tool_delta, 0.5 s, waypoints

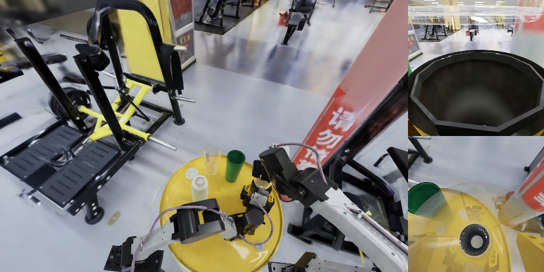R 259 559 357, 17 67 72, 98 -4 -19, 84. L 262 756 358, 45 5 89, 89 0 -45, 83. Camera 844, 1 73 68, 100 -1 0

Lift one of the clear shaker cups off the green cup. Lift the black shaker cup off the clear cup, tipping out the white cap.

R512499491500504501490 L497498497501499502487
